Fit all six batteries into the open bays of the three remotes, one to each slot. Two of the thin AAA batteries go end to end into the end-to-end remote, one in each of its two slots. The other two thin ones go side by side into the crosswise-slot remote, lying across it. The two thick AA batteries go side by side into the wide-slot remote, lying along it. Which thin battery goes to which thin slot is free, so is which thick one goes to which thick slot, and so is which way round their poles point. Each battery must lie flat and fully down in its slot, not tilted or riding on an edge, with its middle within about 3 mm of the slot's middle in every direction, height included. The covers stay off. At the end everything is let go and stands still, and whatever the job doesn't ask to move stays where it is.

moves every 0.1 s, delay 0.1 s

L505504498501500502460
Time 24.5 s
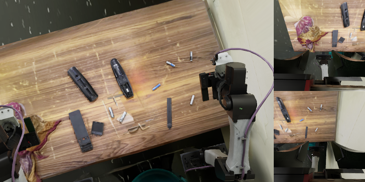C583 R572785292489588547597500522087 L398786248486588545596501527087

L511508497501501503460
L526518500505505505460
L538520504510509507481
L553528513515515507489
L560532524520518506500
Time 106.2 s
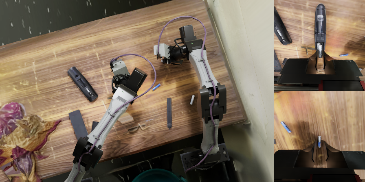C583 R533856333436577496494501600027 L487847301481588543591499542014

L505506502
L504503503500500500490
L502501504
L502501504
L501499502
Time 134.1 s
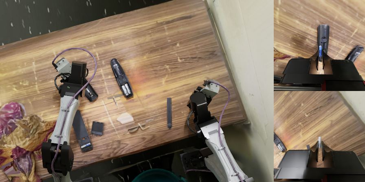C583 R564836293511567573594517470009 L434847304472589536577498564009

R500491505504500501492 L498495508503500502491
R500492504504500501492 L497495507503500502491
R500492504504500501492 L497495507503500502491
R500492504504500501492 L497495507503500502491
R500493504503500501492 L497495506502500502491
R500493504503500501492 L497495506
R500493503503500501492 L497495506
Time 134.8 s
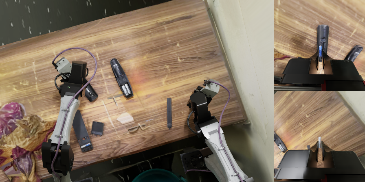C583 R564836293510566574594518471010 L434847305472589537577498564009

R500493503503500501492 L497496506
R500494503 L497497505
R500493503503500501492 L497497504
R500493503 L497497504
R500494503 L496497504
R500494503 L497497504
R500494503 L497497504
R500494502 L497497504
R500494502 L497497504
R500494502 L497497504
R500494502 L497497504
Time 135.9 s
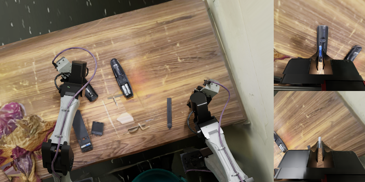C583 R563835293510566574594518471010 L435846305472589537577497564009

R500495502 L497498503
R500494502 L496499502
R500495502 L496499501
R500495502 L496499501
R500495502 L496499501
R501495502 L496499501
R501495501 L499503502500500501491
R501495501 L501507503499500500491
R500496501 L502508504
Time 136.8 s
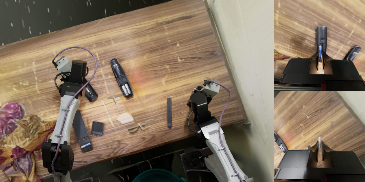C583 R563835294510565575594519471010 L435846306472588538577497564009

R500497501 L503506505
R501497501 L502506503
R501497501 L502506503499500500491
R500497501 L501506501
R500497501 L501505501
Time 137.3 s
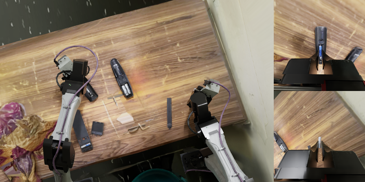C583 R563835294510565575594519471010 L435849307472589537577498563009

R501497501 L501503499
R500497501
R501497501
R500497501
R500497501
R501497501
R501497501
R500497501
R500497501
R500497501
R501497501
R500497501
R500497501
R500497501
R500497501
R500497501
R500497501
R500498501
hold
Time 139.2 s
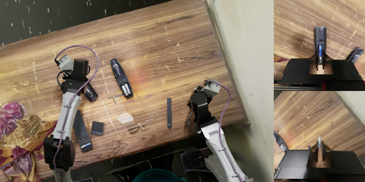C583 R563834294510565576594520471010 L435850308472589536577499563009

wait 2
L500501500
L502502500
L501504500
L501505500499500500491
L500505500
L500504500
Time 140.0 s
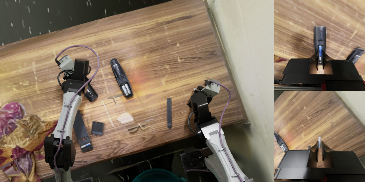C583 R563834294510564576594520471010 L436851308472589535577499563009

L500502500
hold
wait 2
R491499492498493499492 L500500500500500500514
R483499485496486499492 L500500500500500500506
R464497473494473496492
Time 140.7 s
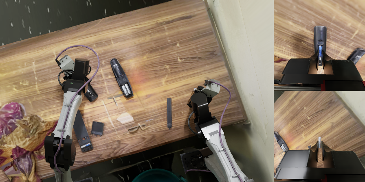C583 R563833294509564576594521472010 L436852308472589535577499563014

R449498461491462493492
R433502452488450487492 L501487502503500499500
R427505448486444482492 L501475503506500499500
R417509443484438477492 L501460504509500499500
R413513439483434472492 L501446506513500498500
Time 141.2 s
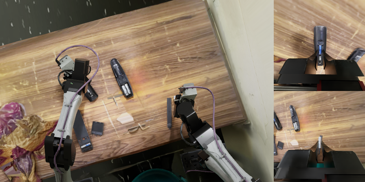C583 R537826283473566570596514524009 L436852308472589535577499563015

R409517434484432470492 L498442504513500498500
R410518432486431470492 L495443501513499498500
R412521431488434472492 L484454483505501499512
R416526431490436474492 L474465465498503500512
R424532432492441477492 L462472442492508501508
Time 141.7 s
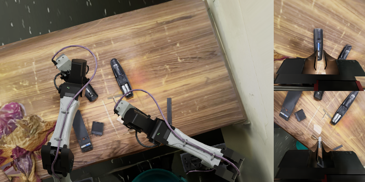C583 R491826262452584526546499589010 L436839308473586544577492563023

R431536435493445479492 L452473428488512501500
R442539440494452483492 L447473420489515500500
R449540445494457486492 L447473418491518499500
R466541452495464487492 L449480417493518498500
R475540458495470488492 L451487419494518497500
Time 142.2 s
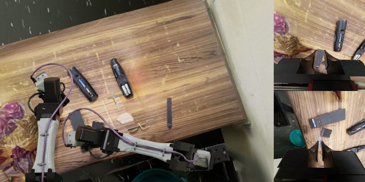C583 R454833243454589495486498599010 L415831282475590535582500557027

R494539467496478487492 L458494426495516497500
R505537473496485487492 L463499433496515496500
R514536479496490486492 L476500448497513496500
R514534482496492487492 L484500459498512497500
R512533484497494488492 L496498478501511498500
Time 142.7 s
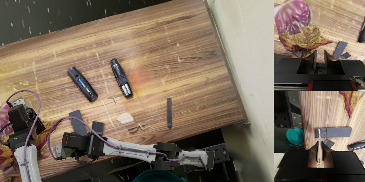C583 R444839236457589486467499594010 L395830256479593530586502552027

R510534485498496489492 L502497491502510498500
R506531489500498491492 L503495505505508499500
R501528494502500494492 L501494513507507501500
R501524495502500495492 L500494513507506501500
R502523496502500494492 L499494511507505501500
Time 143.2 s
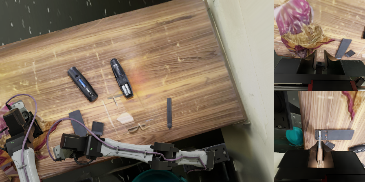C583 R443842235458590486466499594010 L394831254481593531589502546027

R505523494501500493492 L500495509506504500500
R507524493501500493492 L501495507505504500500
R509525492500499492492 L501495507505504500500
R509526492500499492492 L501496506505504499500
R510526492500499491492 L501495506505504499500
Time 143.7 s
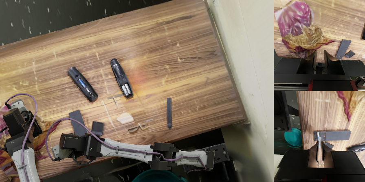C583 R441841236456589487466497594010 L393830255481593533589502546027

R510526492500499491492 L501496506505504500500
R510526492500499491492 L501496506504504500500
R510526492500499491492 L501496506504503500500
R510526492500499491492 L501496505504503500500
R510523493500499492492 L501496505504504500500
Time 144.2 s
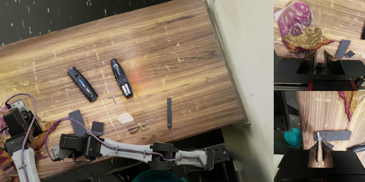C583 R441843235457589487466497594010 L393830255481593533589502546027

R509515495500500494492 L501496505504504500500
R509506499500501496492 L501496505504503500500
R509503500500501496492 L501496505504503500500
R508503500499501497492 L501496505504503500500
R508503500499501497492 L501496505504504500500
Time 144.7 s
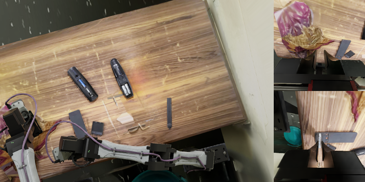C583 R442847234460591487465498594010 L393830256481592533589502546027

R508503500499501497492 L501496505504504500500
R508503500499501497492 L501496505504503500500
R509503500499501497492 L501496504504503500500
R509503500499501497492 L501496504504503500500
R508502500499501497492 L501496504503503499500
R506500500 L501496504503503499500
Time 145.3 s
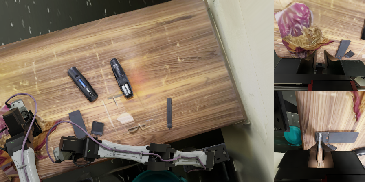C583 R442848234461591487465498594010 L393830256481592534589502545027

R506500500 L501496503503503499500
R506500500 L501496503503502500500
R506500500 L501496503503502500500
R503503499500500498492 L501496503503502500500
R500507497 L501496503503502500500
R500508496 L501496503503502500500
R500509494500499498492 L501496503503502500500
R500509495 L501496503503502500500
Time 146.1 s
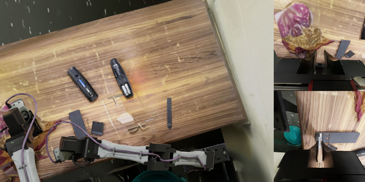C583 R442849233462592487465498594010 L393830256482592534589501545027

R500510496500499498492 L500497502503502500500
R500510498 L500497501
R500510499 L500497500
R500507499 L500498499
R499504499 L500498498
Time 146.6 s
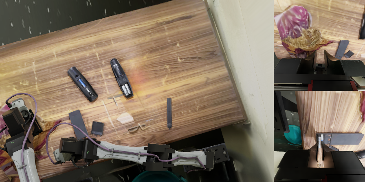C583 R443851232464592487464499593010 L394830257483592536590500543027

R499503499 L500498498
R499503499 L500498498
R499503499 L500498498
R499503499 L500498498
R499503499 L500498498
R499502499 L500498498
L500498498
L500499498
R499498501 L500500498
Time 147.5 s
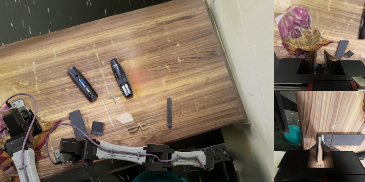C583 R443852232465593487464500593010 L394829257482591537590500543027

R499498501 L500502498
R499498501 L500502498
R499498501 L500502498
R499498501 L501502498
R499498501 L501502499
R499498501 L501502498
R499498501 L500502498
R499498501 L500502498
R499498501 L500502498
R499498501 L501502498
R499499501 L501502498
R499498501 L501502499
L500502498
L500502498
R498500500 L500502498
R497501499 L501502499
R497503500 L501502498
R498505500 L500502499
R498506499500500499492 L500502498
R498507499
R499507499
R502506499
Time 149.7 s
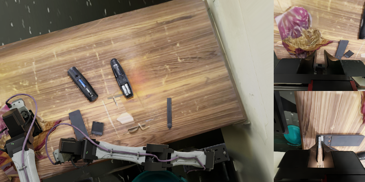C583 R442853232464592487464499593010 L394829257482591537591500543027

R502504499
R502504499
R502504499
R502504499
R502504499
R502504499
R502504499
R502504499
R502504499
R502504499
R502504499
R502503499
R501502499
hold
